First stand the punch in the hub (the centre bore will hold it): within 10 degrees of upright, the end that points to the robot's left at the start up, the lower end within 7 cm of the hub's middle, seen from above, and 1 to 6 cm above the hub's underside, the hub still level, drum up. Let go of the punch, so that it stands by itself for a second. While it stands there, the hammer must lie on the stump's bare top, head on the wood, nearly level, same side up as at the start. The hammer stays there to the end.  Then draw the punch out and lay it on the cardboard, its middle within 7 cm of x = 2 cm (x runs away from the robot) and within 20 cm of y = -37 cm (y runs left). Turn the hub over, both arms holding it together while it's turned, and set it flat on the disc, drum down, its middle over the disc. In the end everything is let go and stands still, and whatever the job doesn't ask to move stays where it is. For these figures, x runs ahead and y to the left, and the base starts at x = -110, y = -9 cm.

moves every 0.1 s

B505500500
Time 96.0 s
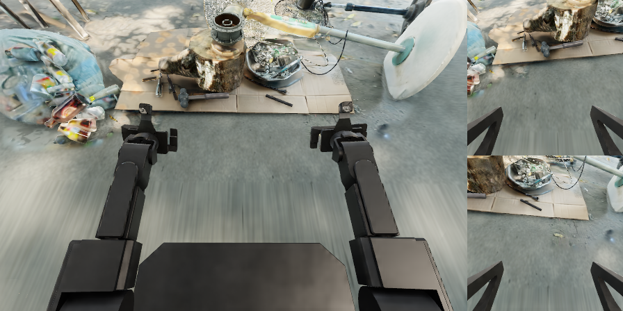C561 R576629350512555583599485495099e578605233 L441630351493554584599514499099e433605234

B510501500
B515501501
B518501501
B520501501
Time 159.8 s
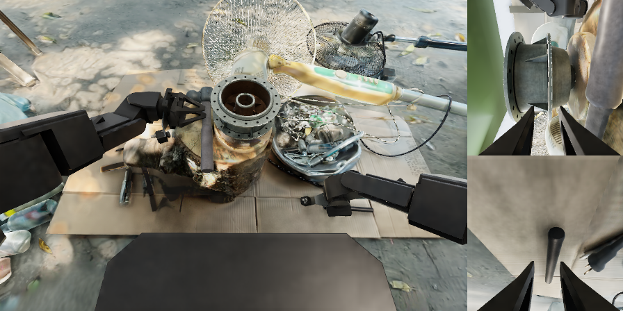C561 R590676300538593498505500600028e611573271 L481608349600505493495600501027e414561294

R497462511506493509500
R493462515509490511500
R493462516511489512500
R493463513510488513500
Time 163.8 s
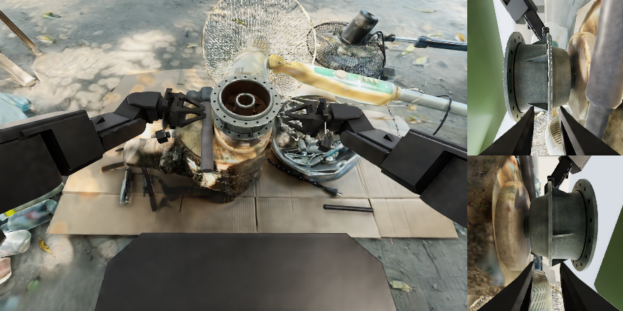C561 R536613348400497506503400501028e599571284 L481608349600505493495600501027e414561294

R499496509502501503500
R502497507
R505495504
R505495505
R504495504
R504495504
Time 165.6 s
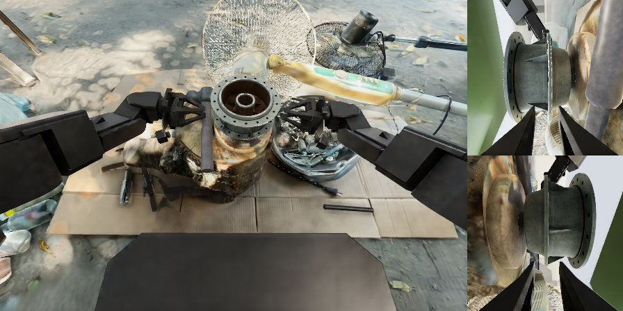C561 R535612350400495507505400499024e597571285 L481608349600505494495600501023e414562294

R490501498500499500495 L511503500
R486503496 L516504500
R487503496 L513504499
R487503496 L510503498
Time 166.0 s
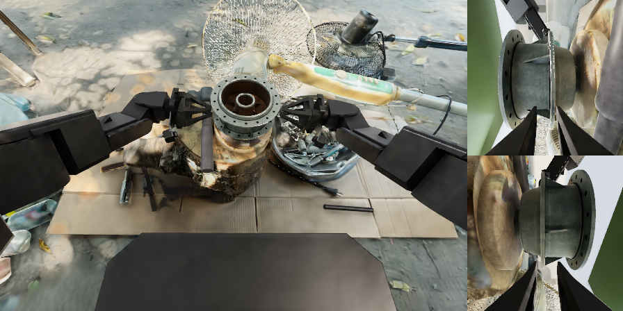C561 R534610351401494509506400498022e597571285 L486608350600503494497600501021e417562295

R486504497 L507504498
R485504496 L508504497
R483503496 L509504497
R483503496 L511504496
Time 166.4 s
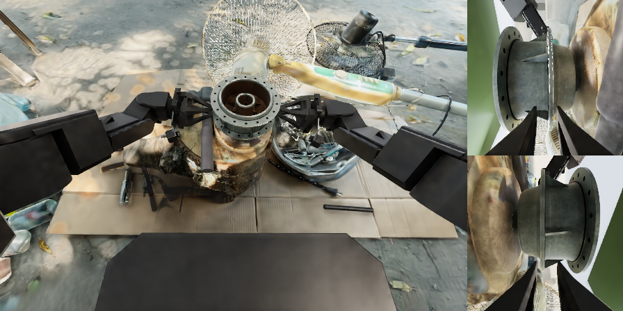C561 R532610351401494509506400498022e596571285 L488609350600504495496600502021e417562295

R484503496 L511503496
R485503496 L509503496
R487503496 L509502496
R489503496 L508502496
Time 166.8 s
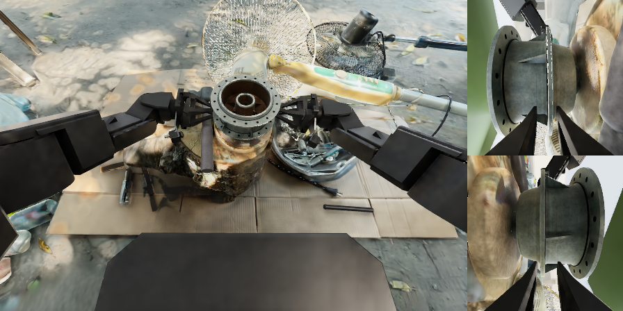C561 R530610351401494509506400498022e596571286 L489609350600504495496600502021e418563295

R490503496e495498505 L506502496
R490503496500498500478e495498505 L504502496500502500478
R492503497500498499478 L504502496500502500478
R495502498500499500491 L504500498500501499492
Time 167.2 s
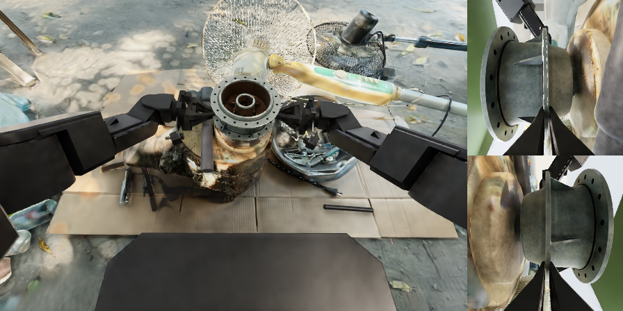C561 R529612350400495508504400499004e595571287 L490610350600505495495600501004e418563295

R494500498 L504498500
R494500499 L504498499
R495501499 L504499499
R494501498 L504499499
R495501499 L504499499
R495500499 L504499499
R495500500 L503499499
R495500499 L504499499
R495500500 L503499499
R495500499 L503499499
R495500500 L503499499
R495500499 L503499499
R495499500 L503499499
R495499499 L503499499
R495499499 L503499499
R495499499 L503499499
R495497499 L503498499
R495496499 L503496499
R496491497499499501496 L504491497499501500496
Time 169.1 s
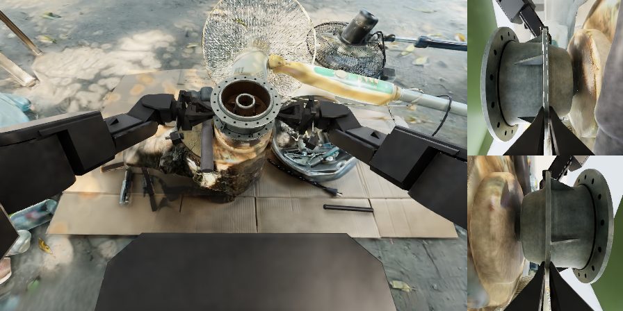C561 R529612351400496509504400500004e596571286 L490610350600505495495600500004e418563295

R496486495498499501496 L503486495498500500496
R495480490494498502496 L503480491494501499496
R493476487490497503496 L502475490490501499496
R493473485488497504496 L502471489487501499496
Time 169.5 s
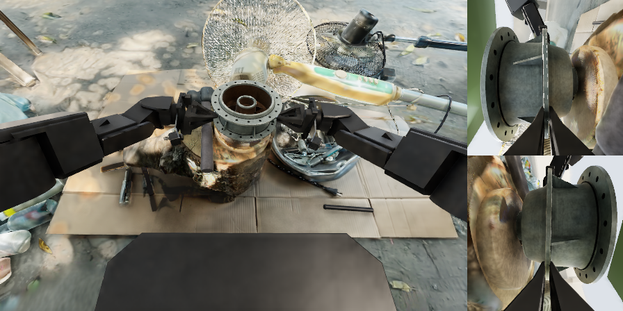C561 R529612347400500510502402518004e602568284 L490609345600506496493598482004e412560293

R493468486486497505495 L502466489486501499496
R493464487486497506495 L502464490486501499496
R493462488486498506495 L502463490486501498496
R493461489487498506495 L502462491486501498496
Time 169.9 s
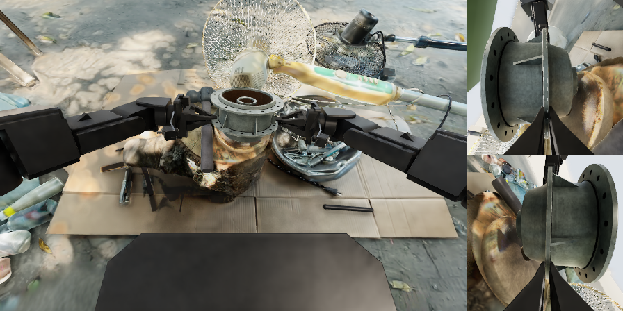C561 R528608340401500510504411546004e610564280 L490604339600507495491589454004e404554291

R494461488487497506496 L503462491486501498496
R494461489487497505495 L503462491486501498496
R494460490487498505496 L503463492486501498496
R494463490487498506496 L502465492487501498496
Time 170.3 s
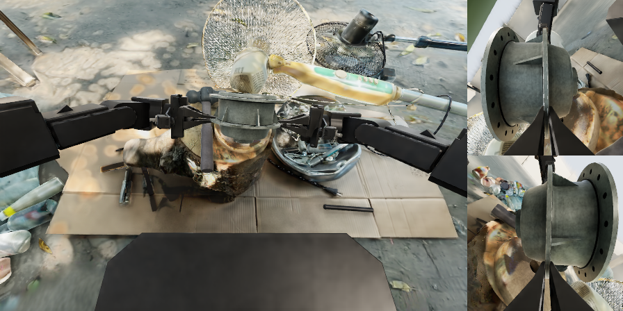C561 R528603335401501511507428569004e616560278 L490598335600508495491572431004e399549290

R494465490487497506496 L503468492486500498496
R494467491486497506496 L503470492485500498496
R494467491486498506496 L502470492486501498496
R494467491487498506496 L502470493486501498496e491491496
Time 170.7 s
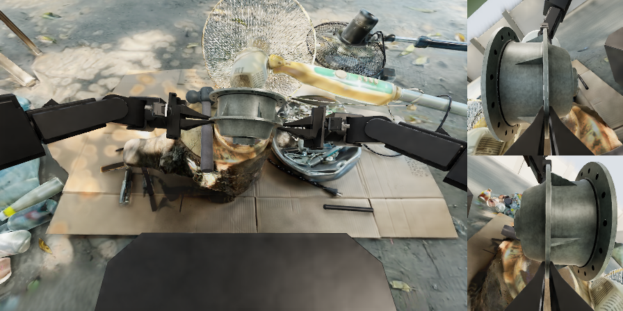C561 R528600330401502510508451587004e619557276 L489595330600508494491549413004e396546288

R494467491486498506496 L503471492485500498496e492492495
R495467492486498506496 L503471493485499497496
R494468491486498506496e507495495 L503473491485500497496
R494468491486498506496e507497494 L503472492485500497496
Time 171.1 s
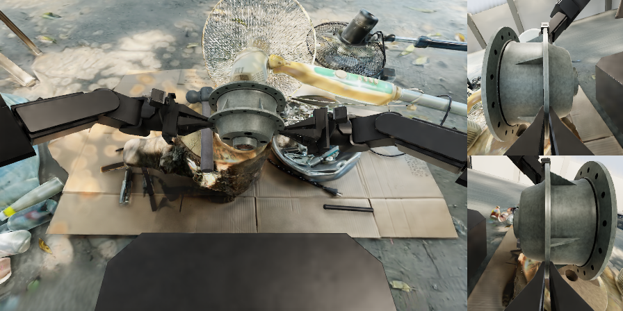C561 R528598325401504509508478597004e622555274 L489591326600508495493522403004e394544287

R494467491486499507496 L503471493485501497496
R494469491486499507496 L503473493485501497496
R495470491486499507496 L503474494485500498496
R494473492485499507495 L503477495484500498496
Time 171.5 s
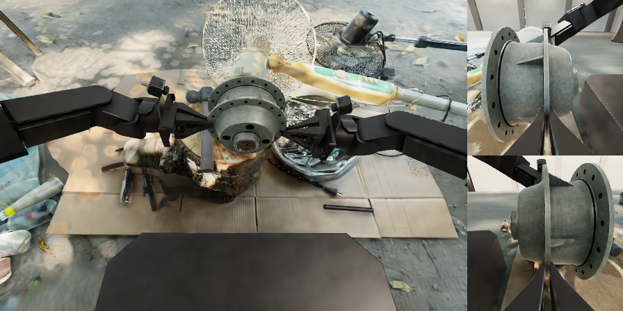C561 R528594321401504510510506599005e624554272 L489588323600508495496494400004e393542287

R493475492484498507495 L502478496484501498496
R494476495484498507495 L502480499485501498496
R494476498485499506495 L502480501485500497496e501494503
R495476500485499506495 L503481502484500498496e501494503
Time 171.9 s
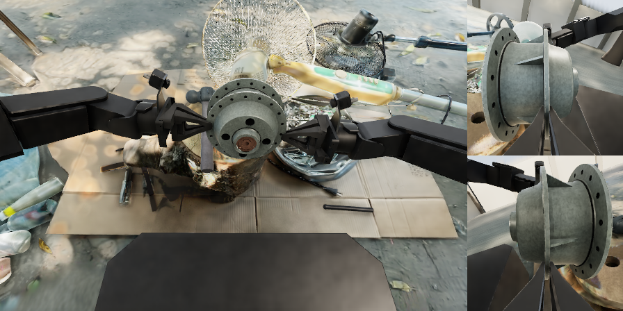C561 R527593318401504510511535593005e624553273 L489587321600508495498466406004e393540288

R495477498485499506495 L503482501484500497496
R495479497484498506495 L503484499484500498496
R496478497484498506495 L504483500484501498496
R496477498485498506495 L504482501484501498496
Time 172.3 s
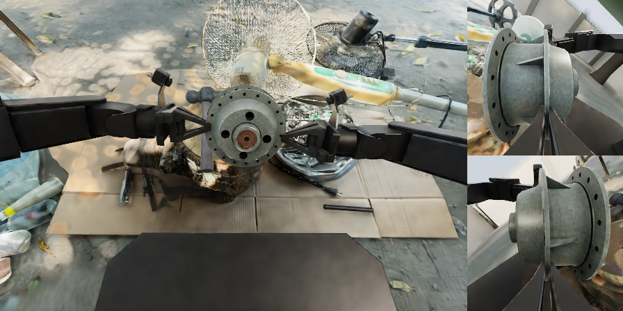C561 R527593317400504509510560579005e624551275 L489587320600508495501440420004e394539289

R496478499485499505495e502493502 L504483502485501498496
R497482502484499505495e500495503 L505487504485501498496
R497484504484499506495 L504489507484501498496
R497489509485499505495 L504494512484501499496
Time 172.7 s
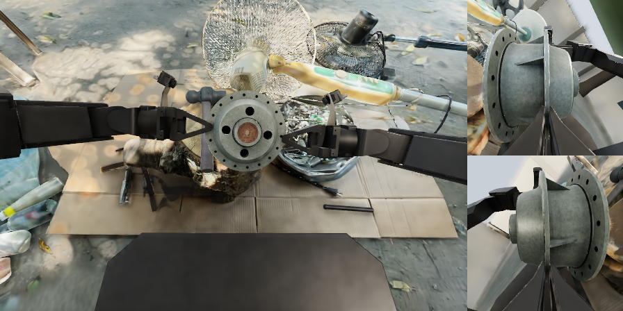C561 R527593316400504508508581558005e623550276 L489589321600507495502419441004e397537293

R496492514485499505495 L503496517485501499496
R495493518485499505495 L502498519485500499496e507507504
R495494518485499505495 L502498518486500499496e481562457
R495493517485499504495 L501499517484498497496
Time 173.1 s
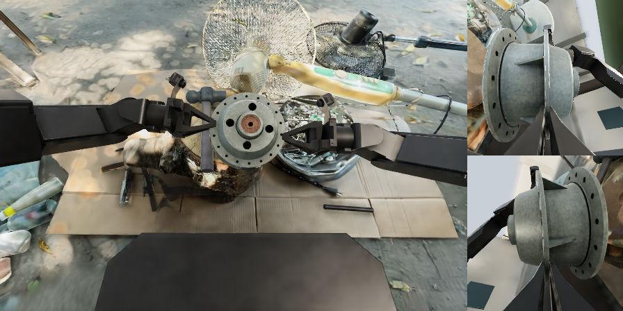C561 R529599321400506506508594533005e620552278 L491594326599510492506408462004e399546291

R491492516485499505495e499557457 L497498517480497496496e492590436
R489485519485503511495 L496495521478497495496e505578448
R492483524484503510494e481563459 L498494524477496493496e516565462
R495482531488503510494 L501494530482496493496e524547482
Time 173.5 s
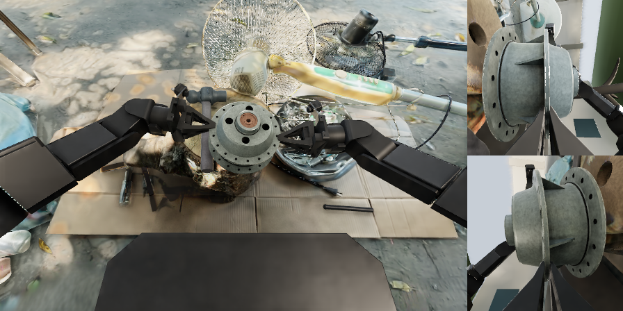C561 R527604325400506504507600506005e617570266 L490600331599509491509401492004e400568276

R496485534493503509495 L503494532491496494496
R497491537498502506495 L505495536498498497496
R495491535501501505495e472517513 L504494536e528509518
R495487530503501505495e476515510 L503489531503500497496e525510512
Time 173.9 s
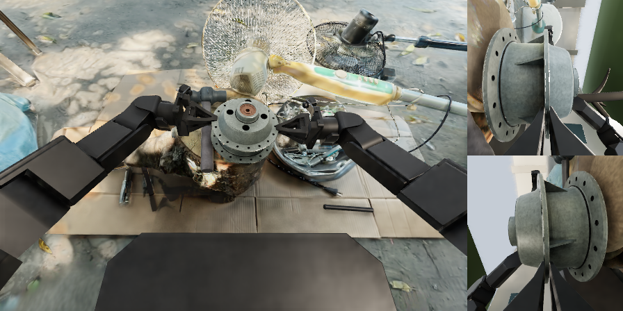C561 R528607335400504506504600497005e608579266 L490605341599508493508400501004e409576278

R496484527504502506495 L504487527502499496496
R495489521503500504495 L503491522503500497496
R495490520503500503495e480509509 L503490522504500498496e520504511
R495489517503500502495e480512504 L503488519503500499496e518506507
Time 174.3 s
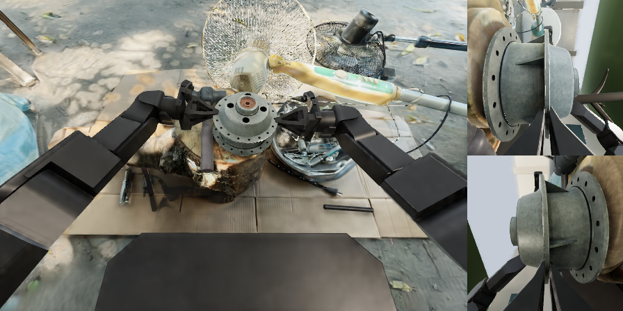C561 R529608342400503506503600497005e602582269 L491606347600507493507400501004e416578281

R495490513503501504495 L503490515502499497496
R494493508503500503495 L502494510502500498496
R494496508502500502495 L502496509
R494497508e484508502 L503496509e512502506
